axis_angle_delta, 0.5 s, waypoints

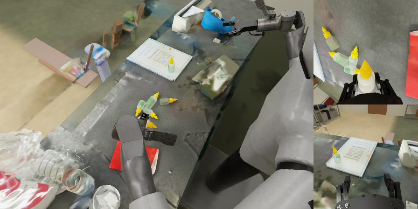R 370 -424 188, 88 39 -28, 41 -91 -1, 72. L 431 170 82, 20 -51 -84, -18 82 -54, 36. Camera 201 427 761, 30 -44 -84, -83 -56 0

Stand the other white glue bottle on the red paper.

left position: -2.6 3.7 1.1; rotation: -0.62 0.37 0.69 39.1; gripper: 2.1
